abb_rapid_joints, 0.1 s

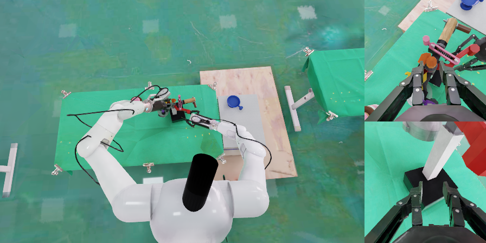R joints 65 -67 -75 27 -17 -44 -54, 516 -1 105, 46 74 -49, 89 -37 28, 38. L joints -91 50 66 -78 95 54 -67, 548 81 269, 41 -50 -76, -78 -63 0, 30. Camera 55 30 1415, 30 -1 -95, -3 -100 0
T_ROB_R: MoveAbsJ [64.5,-66.8,-74.6,26.6,-17.1,-43.6,-53.7], vmax, fine, tool0;
T_ROB_R: g_MoveTo 37.6;
T_ROB_L: MoveAbsJ [-91.1,50.2,66.3,-78.2,95.2,54.5,-67.3], vmax, fine, tool0;
T_ROB_L: g_MoveTo 29.9;

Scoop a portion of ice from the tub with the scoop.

T_ROB_R: g_MoveTo 38.2;
T_ROB_L: MoveAbsJ [-91.0,52.2,66.5,-74.8,94.4,54.8,-65.1], vmax, fine, tool0;
T_ROB_L: g_MoveTo 29.7;
